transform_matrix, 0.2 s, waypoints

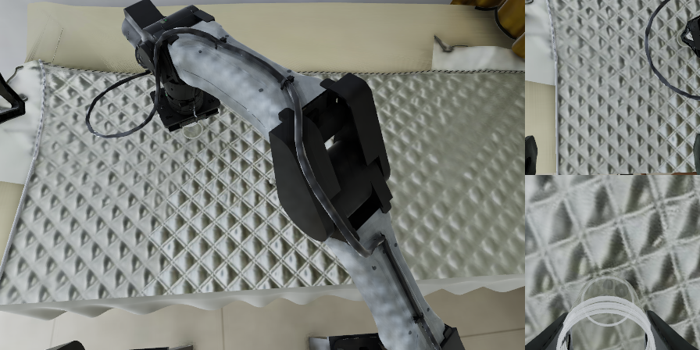R 432 100 52, 25 12 -96, 41 -91 0, 45. L 276 278 293, 45 -1 -89, -1 -100 1, 98. Camera 57 -6 556, 44 -5 -90, -6 -100 3
right matrix: 0.877 0.410 0.252 0.432 0.393 -0.912 0.117 0.100 0.278 -0.004 -0.960 0.052; gripper: 0.045
left matrix: 0.894 -0.008 0.447 0.276 -0.002 -1.000 -0.014 0.278 0.447 0.012 -0.894 0.293; gripper: 0.098

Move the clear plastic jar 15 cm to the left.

right matrix: 0.885 0.397 0.244 0.430 0.382 -0.918 0.110 0.100 0.267 -0.004 -0.964 0.045; gripper: 0.040
left matrix: 0.894 -0.008 0.448 0.276 -0.002 -1.000 -0.015 0.278 0.448 0.012 -0.894 0.293
